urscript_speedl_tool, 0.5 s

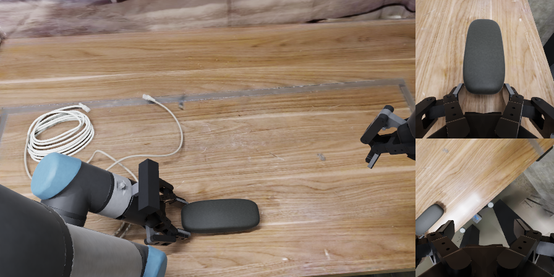R 268 471 263, 2 100 0, 80 -2 -60, 85. L -53 754 327, 67 74 6, 9 0 -100, 55. Camera 783, 0 82 57, 100 0 0

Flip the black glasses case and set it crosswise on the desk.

speedl(in_tool([0.000, 0.000, 0.000, 0.00, 0.00, 0.00]), a=5) # right
rq_move(0) # right
speedl(in_tool([-0.006, 0.001, 0.006, 0.00, -0.01, 0.00]), a=5) # left
rq_move(206) # left
